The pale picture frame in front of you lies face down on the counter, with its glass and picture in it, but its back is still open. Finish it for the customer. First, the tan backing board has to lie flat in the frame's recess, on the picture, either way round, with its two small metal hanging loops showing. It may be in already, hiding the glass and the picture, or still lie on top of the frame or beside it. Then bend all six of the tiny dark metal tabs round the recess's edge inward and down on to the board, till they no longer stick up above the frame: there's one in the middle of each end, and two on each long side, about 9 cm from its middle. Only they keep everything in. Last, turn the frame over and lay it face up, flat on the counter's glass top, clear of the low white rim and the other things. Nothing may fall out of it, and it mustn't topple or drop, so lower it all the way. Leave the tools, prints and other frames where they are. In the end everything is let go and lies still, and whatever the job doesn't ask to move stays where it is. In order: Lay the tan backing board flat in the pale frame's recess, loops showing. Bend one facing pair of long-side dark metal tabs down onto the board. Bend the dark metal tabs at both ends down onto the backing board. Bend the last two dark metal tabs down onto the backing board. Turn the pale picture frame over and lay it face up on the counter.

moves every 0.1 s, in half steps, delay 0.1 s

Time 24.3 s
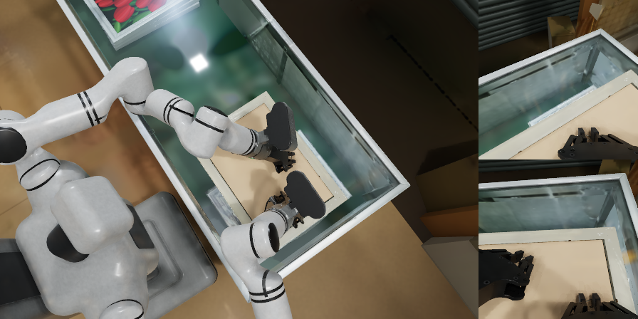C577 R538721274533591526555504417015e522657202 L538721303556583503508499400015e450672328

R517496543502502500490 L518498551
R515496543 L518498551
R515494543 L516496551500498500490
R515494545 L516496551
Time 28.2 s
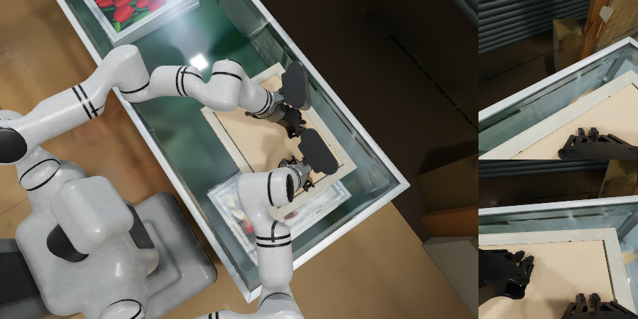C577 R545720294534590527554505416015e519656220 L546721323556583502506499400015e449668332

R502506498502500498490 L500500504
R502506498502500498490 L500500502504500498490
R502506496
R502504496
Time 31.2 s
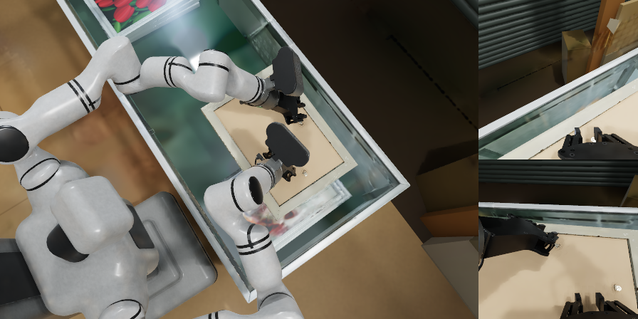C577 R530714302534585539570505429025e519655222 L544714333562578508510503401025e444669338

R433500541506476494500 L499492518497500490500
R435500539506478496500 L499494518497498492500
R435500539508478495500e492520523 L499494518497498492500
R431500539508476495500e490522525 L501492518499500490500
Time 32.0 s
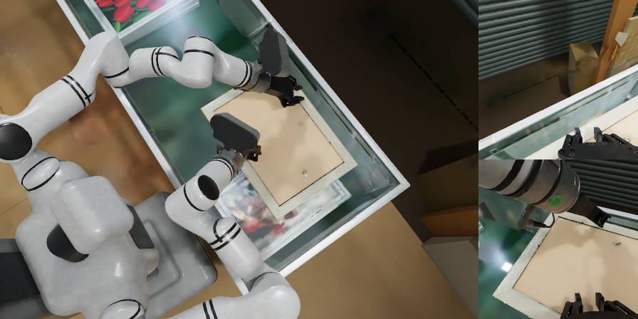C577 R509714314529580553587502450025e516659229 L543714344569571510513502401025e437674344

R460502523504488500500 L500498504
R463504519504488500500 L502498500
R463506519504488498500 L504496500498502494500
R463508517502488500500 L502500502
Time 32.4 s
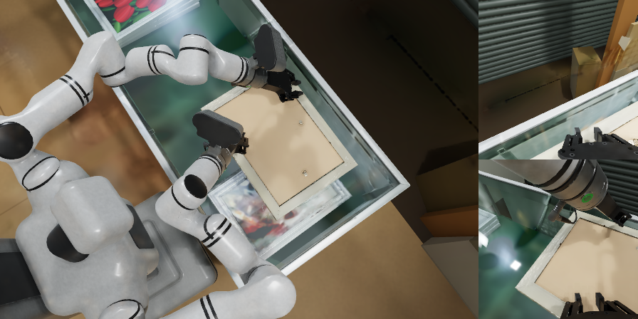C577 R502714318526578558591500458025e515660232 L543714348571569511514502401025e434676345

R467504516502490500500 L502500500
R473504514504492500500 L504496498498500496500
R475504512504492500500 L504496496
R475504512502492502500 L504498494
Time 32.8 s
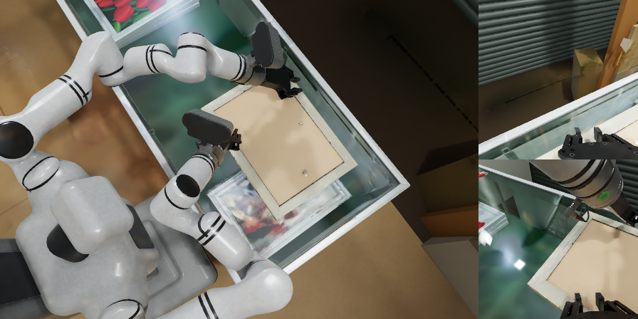C577 R497715320524576560593499464025e514661234 L543715350572568512515502401025e432677346

R477504512502494502500 L503498492498502496500
R477504512502494502500 L504498494
R479504510502494502500 L503498492
R484502505 L505496490
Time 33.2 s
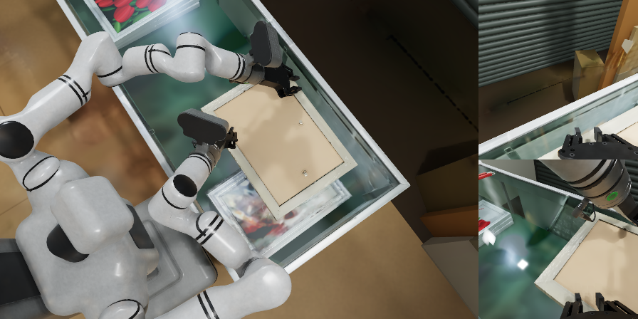C577 R495716322523576561594499466025e513662235 L542715351573567512515502401025e431678346

R488502503 L503496488
R490502503 L503496488
R490502505 L505494488
R490502505 L505494488
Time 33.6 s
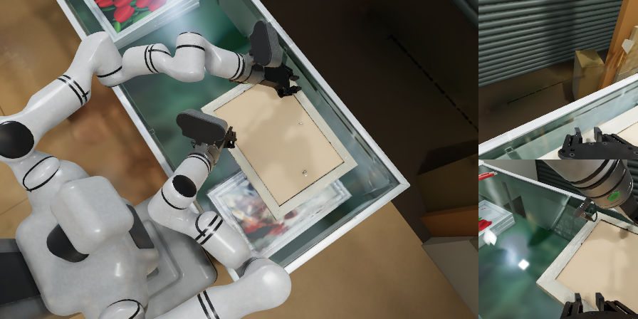C577 R494716322522575562594500467025e513662235 L542716351573567512515502401025e431678346

R492502503 L503496490
L504496494
L502498496
hold
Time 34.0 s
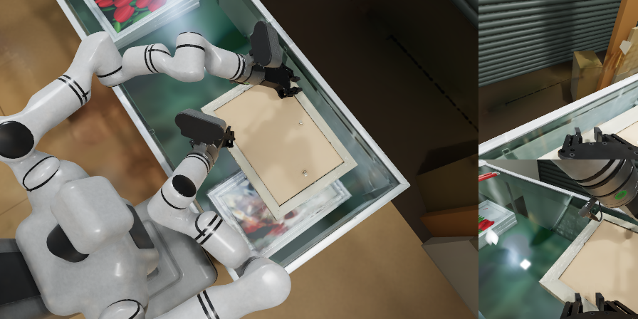C577 R493716322521575562595500467025e513662235 L543715350573567511515501401025e431678346

hold
hold
R502510502500500500474 L500512500500500500474
R502516502498500498474 L500520502500500500474
R502518502498500500486 L498524504500500500487
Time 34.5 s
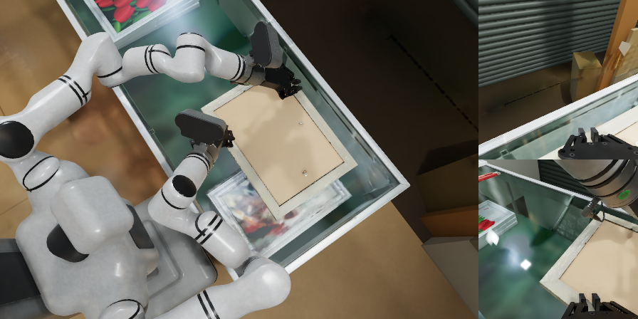C577 R493717322521575562595500468007e513663235 L543716350574567511514500401007e431679346

R500510502 L498516504
R502510500 L498514502
R502512500 L498514502
R500512500 L496516502
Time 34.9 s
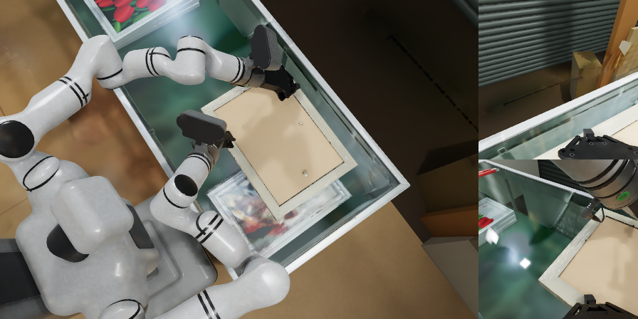C577 R494720323521576562595500468000e513664235 L543718350574566511514500401000e431680346

R500510498 L496516502
R500508496 L496512500
R498506496 L496510500
R498506496 L496506502
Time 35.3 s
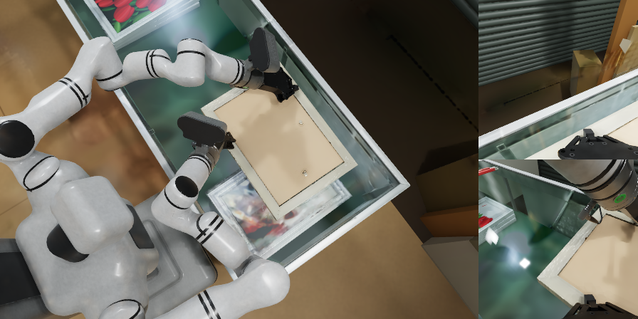C577 R494721323521575562595500468000e513666234 L543721350574566511514500401000e430682346

R498506496 L496504502
R498506496 L496504502
R498506496 L496504502
R498506496 L496504502
R498504496 L498504502
R498504496 L498504502
R498504496 L498504502
R498504496 L498504502
R498504496
R500504496
R500504498
R500504498
R500506496
R500510496
R500510498
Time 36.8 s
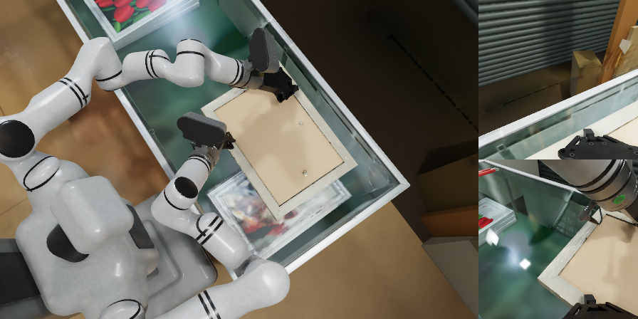C577 R494721323521575563595500468000e513666234 L543721350574566511514500401000e430682346

R500508496
R500508494
R500510494
R500510494
R500508494
R500508494
R500508494
R500508494
R500510494
R500510494
R500508494
R500508494
R500510494 L498506500
R500510494 L498508500
R500508494 L498508500
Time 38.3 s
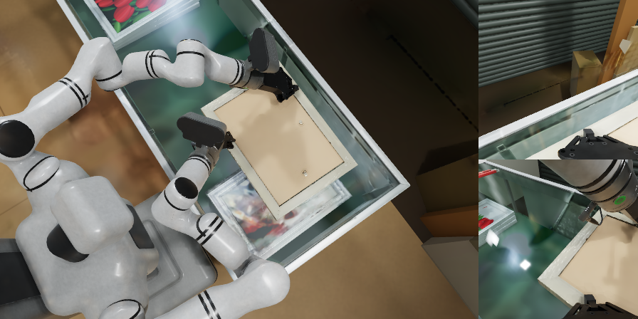C577 R494721323521575563595500468000e513666234 L543721350574566511514501401000e429682346

R500508494 L498508500
R500510494 L498508500
R500508494 L498508498
R500508494 L496508498
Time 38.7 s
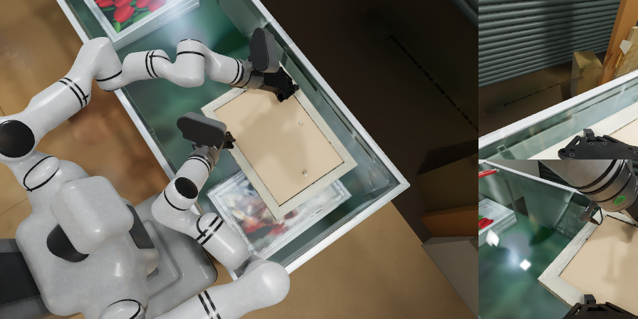C577 R494721323521575563595500468000e513666234 L543721350575566511514501401000e429682346

R500510494 L496508498
R500508494 L496508498
R500508494 L496508498
R500510494 L496508498
R500510494 L496508498
R500508494 L496508498
R500508494 L496508498
R500510494 L496508498
R508508497 L492512495
R514508501 L485516491
R518508503 L483518491
R520506501 L483518489
R518508499 L483518489
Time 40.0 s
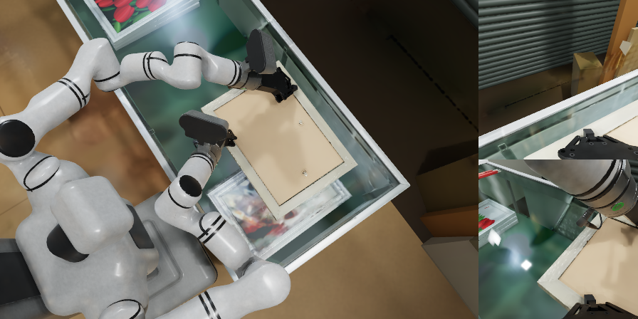C577 R494721325520575563595501469000e513666233 L542721350576564512514501401000e428683346

R520508499 L483520491
R522510496 L485522491496500506500
R522514494 L485524489496500506500
R522514494 L483522489
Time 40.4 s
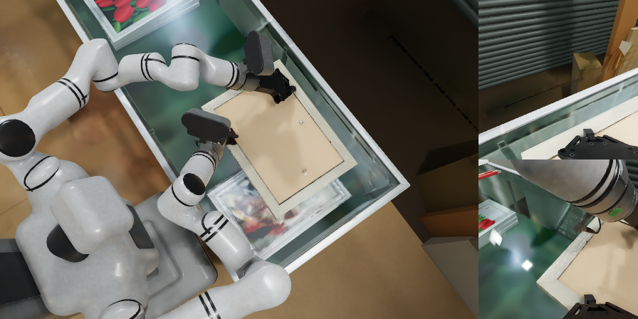C577 R495721325519575564595501469000e513666233 L541721349576564512514501401000e427684346

R521514492 L483522489
R519514493 L483522487
R519514493496504498500 L485518489
R518512493 L483518489
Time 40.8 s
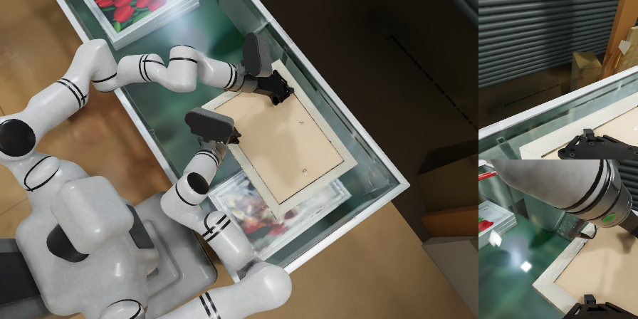C577 R497721326520574564595501469000e514667233 L540721348576565512514501401000e426685346

R520510495 L483516489
R516500497 L489500491
R510490499 L498484494
R527474484498496498500 L486472497498510502500
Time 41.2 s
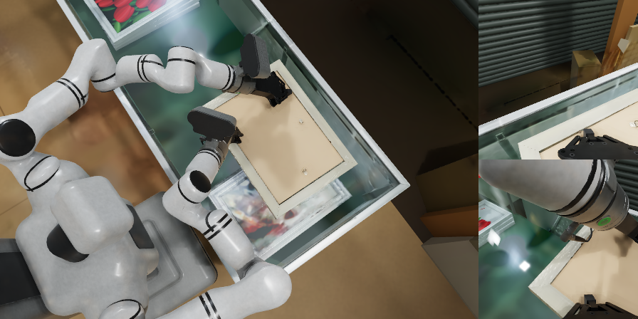C577 R498722326521576562595500468000e515666230 L538721347573567511514500401000e425684347

R548462470504490498500 L476462500500520498500
R564454467508490499500 L473456510500520496500
R565468463506488500500 L471468510500520498500
R569478461508490497500 L471478508500520498500
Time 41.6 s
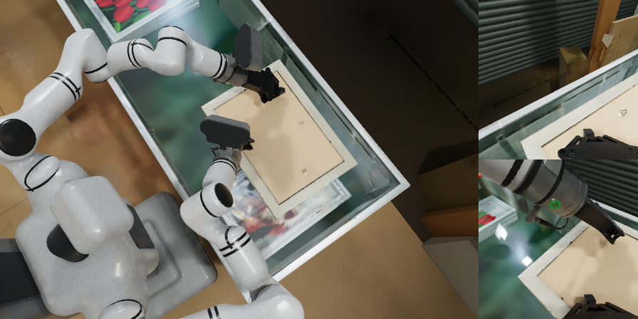C577 R505717320515575564597500477000e519663221 L532717347574568500500500400000e422681351

R571484457506490498500e513510409 L471484508500520498500
R546486474504494500500e506510447 L484486507500510496500
R548490476506496502500 L484488507500510496500
R556488468506488498500 L478488502500520496500
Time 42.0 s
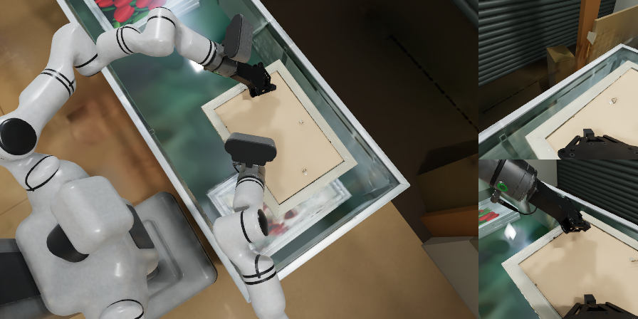C577 R514716312509574567599501486000e521665206 L527715347573568491487500401000e416679354

R577490456506492498500 L473488508498520498500
R550490474 L484492507500508498500
R548492472504498500500 L486490505500510498500
R556488466506488498500 L478488502500520496500
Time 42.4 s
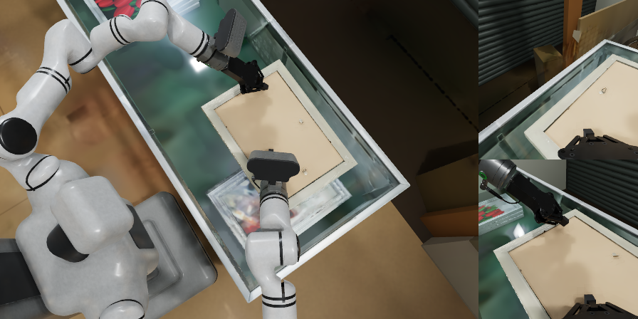C577 R523716306503572569600501495000e521665195 L522715348571568482475500403000e413679355

R575490456506490500500 L473488508500518498500
R548492474 L484492507500510498500
R546496472502496500500 L486490505500512498500
R553494464504488498500 L478492504500518498500
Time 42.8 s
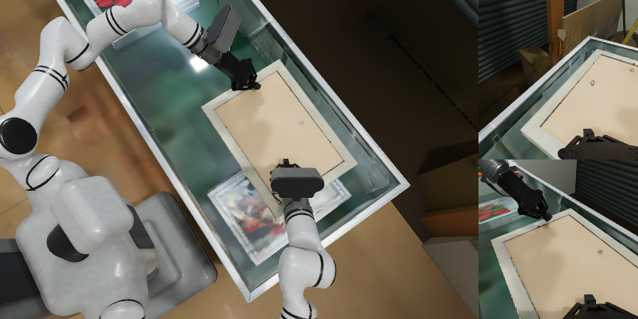C577 R532715299497570571600501503000e519667189 L516715348569568473464500407000e412677356

R565496459504492500500 L476490506500518498500
R540498473 L488490503500510496500
R533500480502496502500 L492492503500508496500
R533500480502492500500 L490496503500512498500
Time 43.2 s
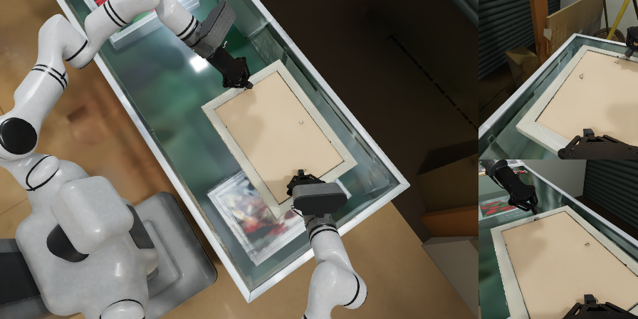C577 R541715292491569572599501512000e519668188 L511716348565567465452500412000e412676356

R535500481502496500500 L490496505500508498500
R527496488504496498500 L496490502500506496500
R523498488 L496492500500506496500
R519498491502498498500 L498494502500504498500
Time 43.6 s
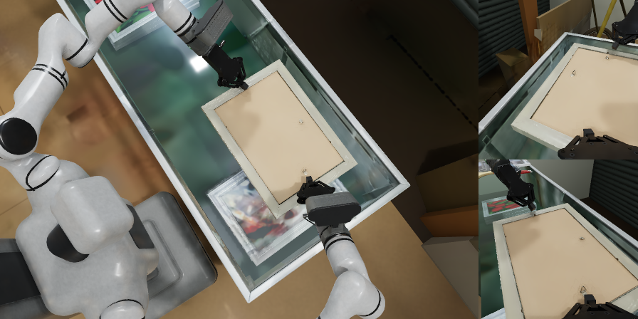C577 R546716288488568573599501515000e519669190 L508717349563568461447499415000e412675357

R518496493 L502490502500504498500
R518496493500498498500 L502490502502504498500
R518496493502496498500 L500492502502504496500
R518496493 L500492502502506496500
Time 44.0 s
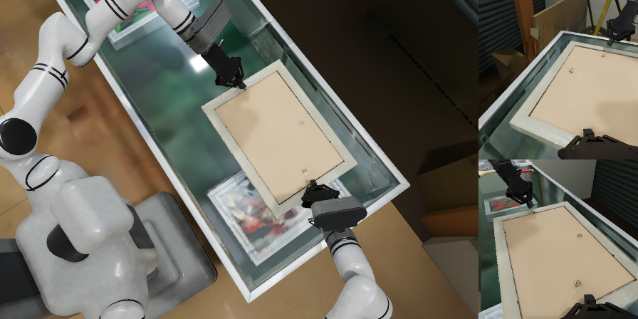C577 R549717286487567573598500518000e519669191 L507717349561568459444500417000e413674357

R512496497 L502492502
R508494501 L506490502
R506494502 L508490499
R506494500 L508490499
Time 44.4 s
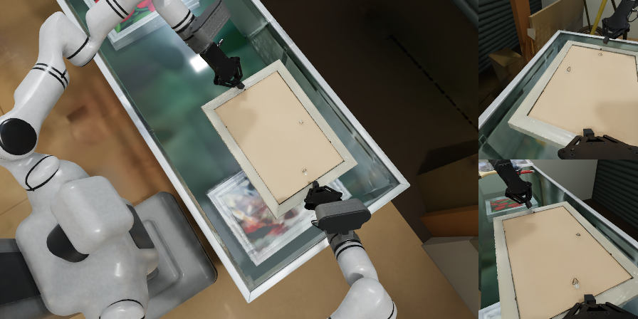C577 R549717286486567573598501518000e520669192 L506717349560568458443499418000e413674357

R506494500 L508490501
R506494500 L506492502
R506498500 L504496502
R504498500
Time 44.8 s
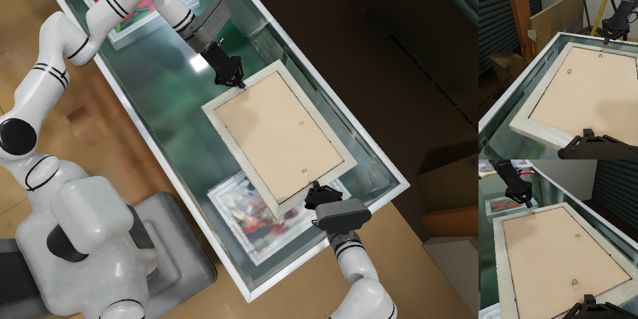C577 R550716286487567573598500518000e520669192 L507716349561567458443500418000e413674357

hold
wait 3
R502510502 L502510504
R502522506 L503522508
R500526506 L502524504
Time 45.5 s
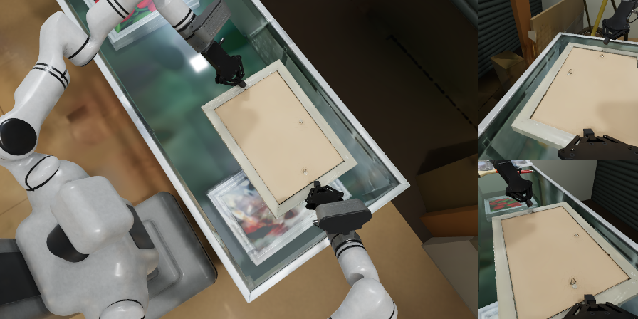C577 R551718286487567573598499518000e520669192 L508718350562567458443501418000e414674356

R498522502 L500522500
R498520498 L500518496
R498520498 L498520494
R494514502 L497516492
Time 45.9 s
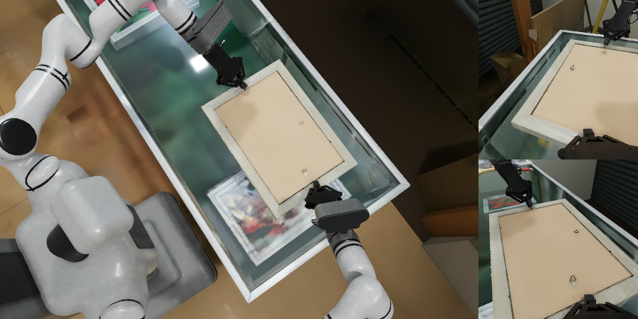C577 R551721286487567573598499518000e519671193 L508721350562567458443501418000e414675356

R490508505 L499510490
R490508505 L499510490
R492508507 L501508490
R492508507 L501510488
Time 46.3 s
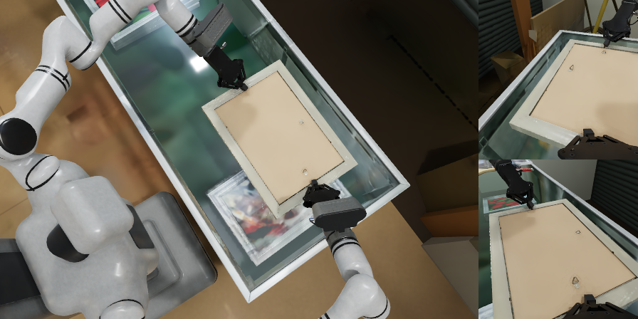C577 R550721288488567574598499517000e519672193 L509721349562566459444502417000e414676356

R490510507 L501510488
R488512505 L499512490
R488514503 L497514492
R488514503 L497514490
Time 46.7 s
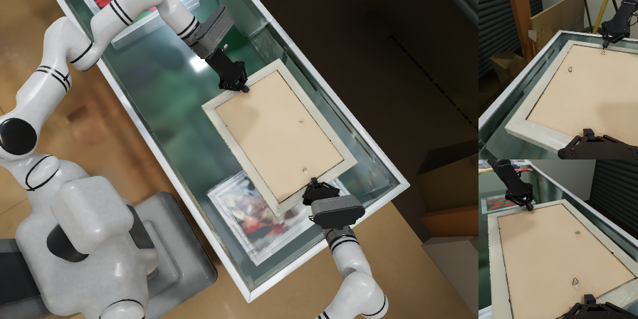C577 R549721289488566574598498517000e519672193 L510721348562566459443502418000e414677355

R488514503 L497514492
R490516501 L498510494
R490516501 L497512492
R490514503 L499510490
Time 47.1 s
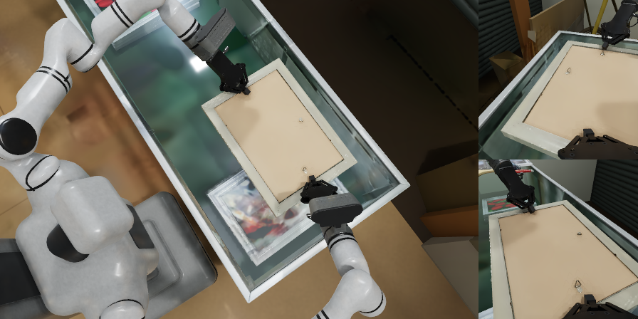C577 R548721290488566574598499517000e519672193 L510721346562566458443502418000e414678355

R488514503 L499510490
R494502502 L502500494
R498490504 L504488496
R497488508 L529482488498494502500
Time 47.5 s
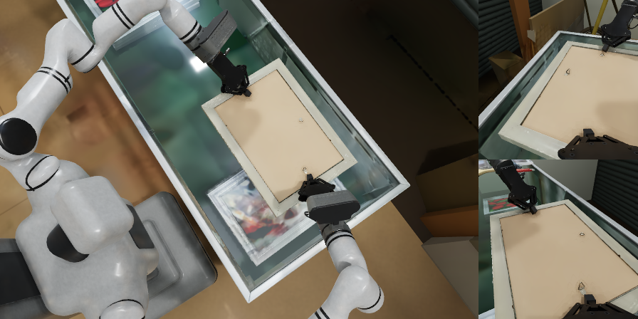C577 R547721291487567573598499518000e519672194 L511721345562566458443501418000e415678355

R491494513 L553478480500488500500
R489498511 L554482472500490500500
R489502513 L556490468500492500500
R489506515 L562496469500488500500
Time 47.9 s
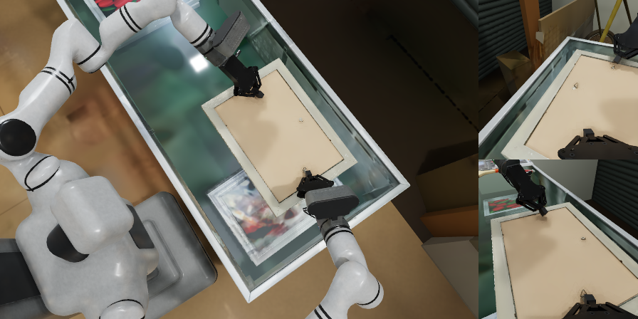C577 R546719293487567573598500518000e519671195 L520717342565567463450500413000e420676354

R489506513 L556498470500490500500
R491506511 L558500468502492500500
R493508511 L564502467500488500500
R493508509 L558500468500490498500
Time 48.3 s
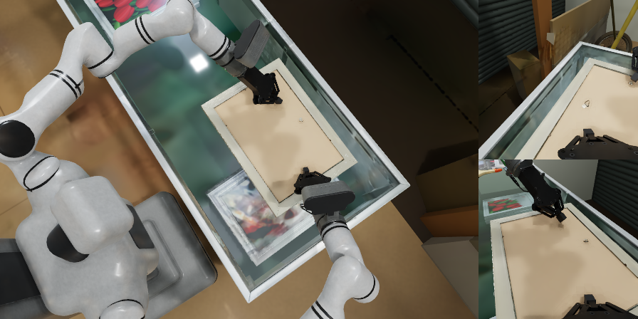C577 R544720296487567573598499518000e519672195 L534717337568567470460500408000e428676349

R493508509 L556506470500490500500
R495508508 L562514469500488500500
R494506506 L556512468500492500500
R494498504 L528512468
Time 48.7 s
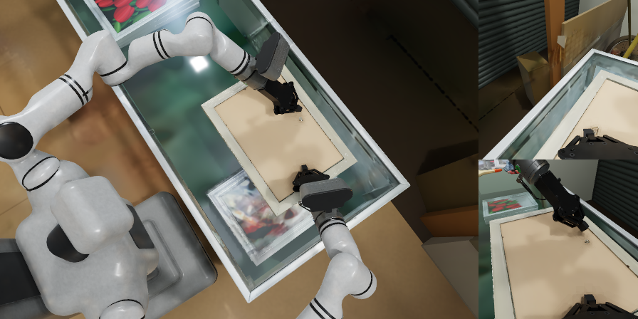C577 R544721297487567573598499518000e519672196 L546718332571567476467501405000e434676345

R494490504 L508512471
R505480512500508500500 L500512476
R517474517500518500500 L499512480
R524480520500520498500 L499512482
